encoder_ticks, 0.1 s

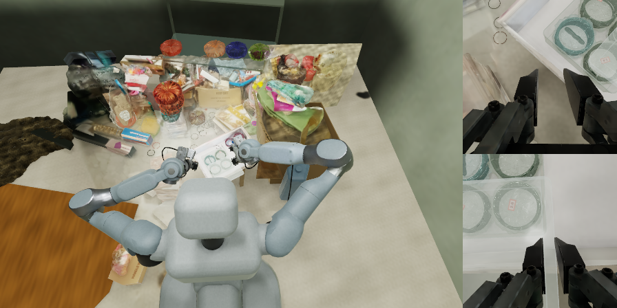R joints 57 49 -102 114 141 -31 36, 473 -114 404, 30 16 -94, 44 -90 -1, 12. L joints -1 -34 38 -128 -129 38 -71, 462 103 448, 54 -20 -82, -35 -94 0, 24. Camera -195 -47 1625, 51 -3 -86, -6 -100 0
2693,2605,890,3342,3650,1696,2457,12,2035,1662,2483,587,581,2481,1238,24

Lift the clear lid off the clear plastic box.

2704,2607,877,3347,3650,1703,2449,0,2035,1662,2483,587,581,2481,1238,24
